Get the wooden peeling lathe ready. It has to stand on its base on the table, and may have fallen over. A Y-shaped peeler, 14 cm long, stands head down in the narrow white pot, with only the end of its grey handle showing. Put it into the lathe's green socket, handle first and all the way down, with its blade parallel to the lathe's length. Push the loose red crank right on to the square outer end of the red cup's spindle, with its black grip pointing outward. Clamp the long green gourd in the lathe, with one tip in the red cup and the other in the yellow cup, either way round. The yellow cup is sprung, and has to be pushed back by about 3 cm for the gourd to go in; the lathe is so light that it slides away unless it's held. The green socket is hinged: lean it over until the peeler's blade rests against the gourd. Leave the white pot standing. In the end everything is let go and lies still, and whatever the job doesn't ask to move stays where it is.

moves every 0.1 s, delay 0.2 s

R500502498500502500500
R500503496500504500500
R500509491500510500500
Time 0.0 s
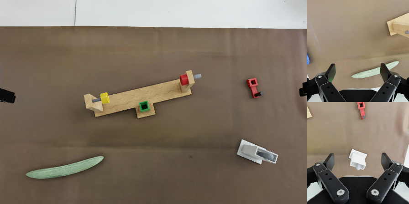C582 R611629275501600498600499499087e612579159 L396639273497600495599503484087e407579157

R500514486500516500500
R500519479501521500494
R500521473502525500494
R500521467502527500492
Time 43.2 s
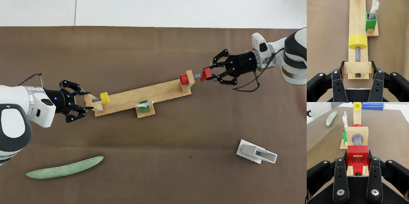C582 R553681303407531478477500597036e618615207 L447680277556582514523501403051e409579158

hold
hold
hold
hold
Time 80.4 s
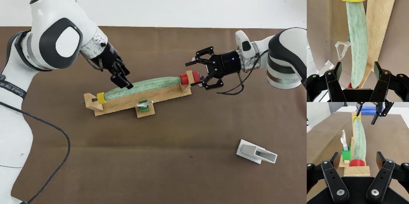C582 R532668298408532480479503598072e611605200 L482672294545582466476548584066e419610202

R484488475490515493500 L452485478509505510500
R484488473489516493500 L452485479509505510508
R485487473489516493500 L452484479510504510508
R486487473489516493500 L453484480510504509508
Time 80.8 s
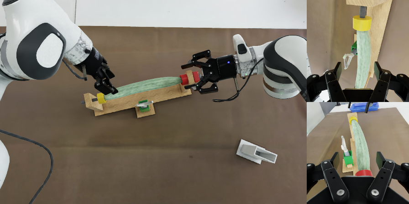C582 R528665296408536486489511599072e609599194 L471666289537588470474540588067e417600193

R487487473489516493500 L453483480510504509500
R487487473489517493500 L452483480510505509500
R487488473489516494500 L453483481510505509500
R487488473489516494500 L453482481510505510507
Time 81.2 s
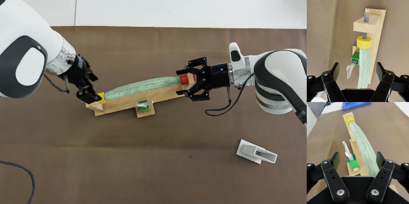C582 R521663290410544495505522597072e606591183 L457660282526594478473529592075e414590181

R488488473489516494500 L453482482510505510507
R488489474489516494500 L454482482510505510507
R489489474490516493500 L454481483510505509500
R489489474490516493500 L453480483510505509500
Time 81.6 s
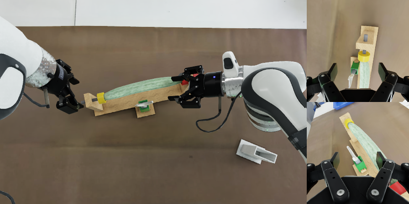C582 R516660284413550502521532593072e603586175 L445654277516598485473519594081e412583169

R490490474490516492500 L453480483510505509500
R490494472488517491495 L455480484509504509505
R489497470486519490495 L457481485509504509505
R489504470485520489486 L469487490507504507505
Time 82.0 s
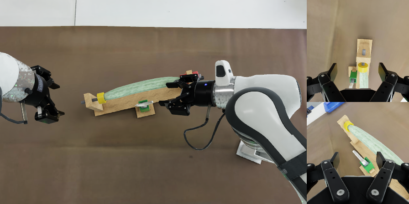C582 R510658280417555509534538586072e602583168 L434649272508599492473510596082e411579159

R489509471485521488491 L480493495505504504500
R491517474485521488477 L489497500503503502500
R493523477485521488485 L492500504502503502500
R496529479485521489470 L493500506501503502500
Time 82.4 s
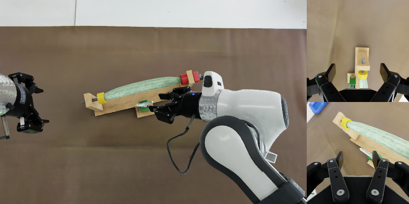C582 R504659272427567515556546569058e600581161 L426644267501600498474502597087e410577149

R497532482485521489484 L493499506501503502500
R496534484486521489469 L494498506
R494536486486521489484 L496498505
R492539489487519491475 L498498504
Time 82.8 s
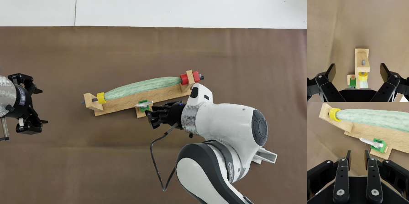C582 R501667266440578517574547548028e598581160 L424644267500600499476501597087e410577148

R492542493488517493489 L499499503
R495546499492512495488 L501499503
R498550505495509496500 L501499503
R500538507497506498500 L501499503
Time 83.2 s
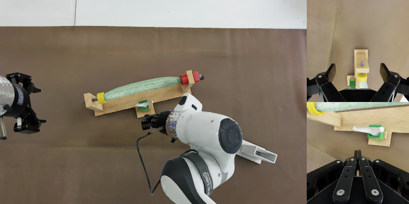C582 R498678262450585516585544528003e595582163 L423644267499600500477500597087e410577148

R501539508499504499500 L501499503
R502539509 L501500502
R501531508
R501532509
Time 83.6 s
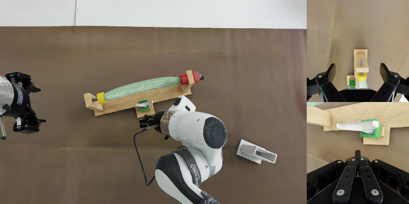C582 R497689263453587515587543522000e593585169 L424644268500600500477500597087e410577148

R500529509
R500522509
R498515511
R497510514
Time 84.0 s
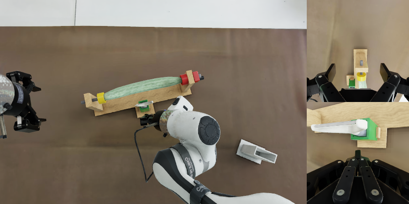C582 R497700265454587516588543520000e590589175 L424644268500600500477500597087e410577149

R496504517 L500499498
R496502519 L500499498
R498501517 L500499498
R498502516
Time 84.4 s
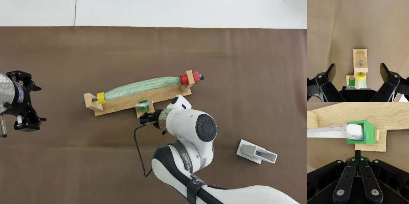C582 R496703267454587516588543520000e589591178 L424644269500600500477500597087e410577150

R499502515
R499502514
R499502514
R499502514
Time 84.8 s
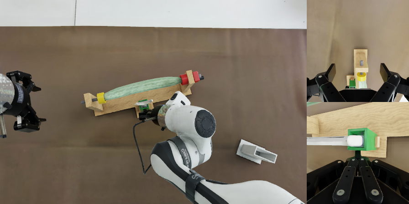C582 R495703270453587517588544520000e589592180 L424644268500600499477500597087e410577150

R500502512
R501503509
R501503506
R501503505
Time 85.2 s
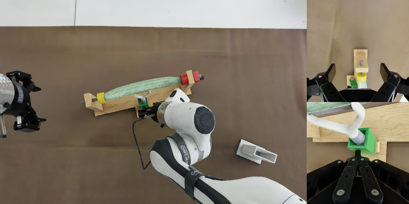C582 R494703272453586518588544520000e588593181 L424644268500600499477500597087e410577150

R502502504
R502502504
R502502504
R502502504
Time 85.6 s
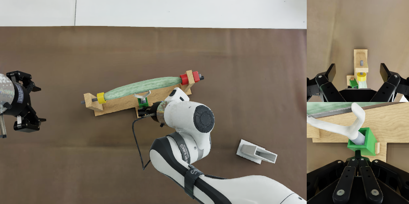C582 R494703273453586517588544521000e588593181 L424644268500600499477500597087e410577150

R501502504
R501502504
R501502504
R501502504
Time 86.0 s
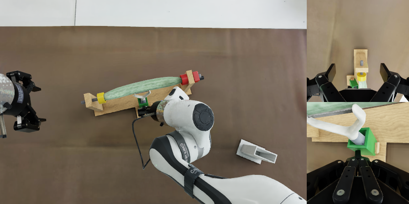C582 R494703273453587516588543521000e588593181 L424644268500600499477500597087e410577150

R501502503
R501501502
hold
hold
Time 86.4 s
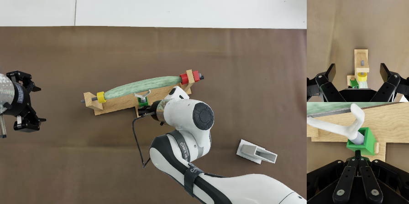C582 R495703274454587516588543521000e588594182 L424644268500600499477500597087e410577150

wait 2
R501498497
R502497493
R506490484
R510484475
R522469467500501500519
R534455459500500500519
R545442454499500500537
R539451456498500500525
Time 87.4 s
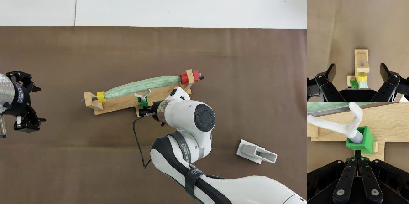C582 R496702273454587517588543521007e589592180 L424644268500600499477500597087e410577150

R543450453498499499519
R545451451498499500527
R548448449497499500519
R539460456497499500537
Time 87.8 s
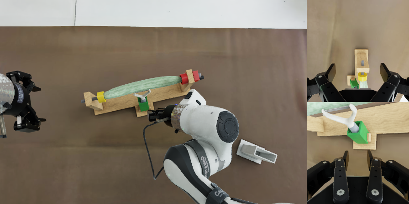C582 R506688268454587519588542521038e595584167 L424644268499600499477500597087e410577150

R541457455498500500525
R543455454498499500519
R542457455498499501519
R541457456498499501511
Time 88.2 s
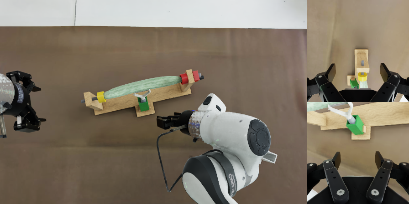C582 R516675262454587518588542521072e601579154 L424644268499600499477500597087e410577150

R530470461498500501511
R518484466
R509495471
R504501475
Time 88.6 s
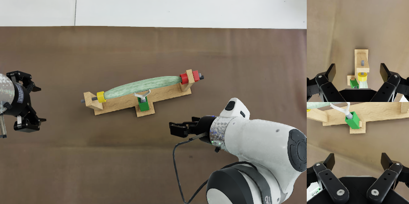C582 R526663257455587518588542521087e606577142 L424644268499600499477500597087e410577150

R503502477
R502500478
R502498481
R502495485
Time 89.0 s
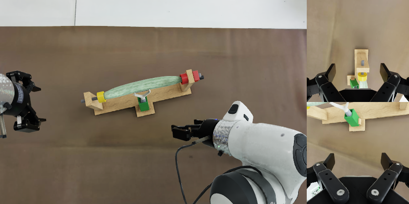C582 R527663255455588517589542521087e606577140 L424644268499600500477500597087e410577149

R502494490
R502496496
R502498500
R501501503
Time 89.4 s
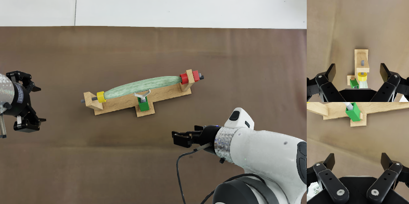C582 R528663250454587516588543521087e607577136 L424644268499600500477500597087e410577149

R499502504
R498502504
R497502503
R497502503
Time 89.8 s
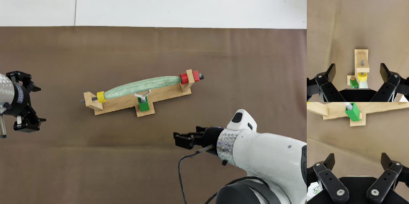C582 R529662250454587516588543521087e607577134 L424644268499600500477500597087e410577149

R497502503
R497502503
R497501503
R497500503
R498499504
R498498503
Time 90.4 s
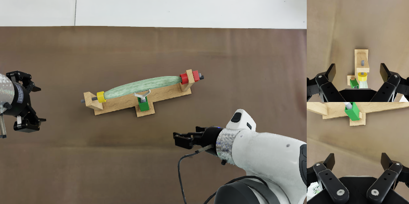C582 R529663250454587516588543521087e607577135 L424644268499600500477500597087e410577149

R498498503
R499498502
hold
hold
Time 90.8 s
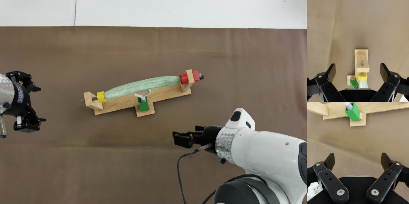C582 R528663250454587516588543521087e607577135 L424644268499600500477500597087e410577149

hold
hold
hold
hold
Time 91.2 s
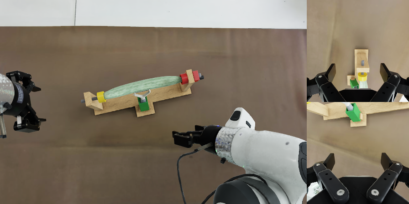C582 R528663251454587516588543521087e607577136 L424644268499600500477500597087e410577149

hold
hold
hold
hold
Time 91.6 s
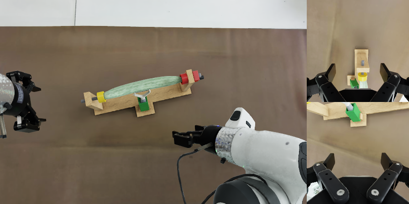C582 R528663251454587516588543521087e607577136 L424644268499600499477500597087e410577149

hold
hold
hold
hold
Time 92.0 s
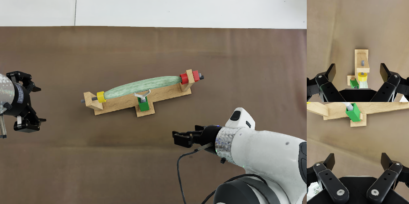C582 R528663251454587516588543521087e607577136 L424644268499600499477500597087e410577149

done
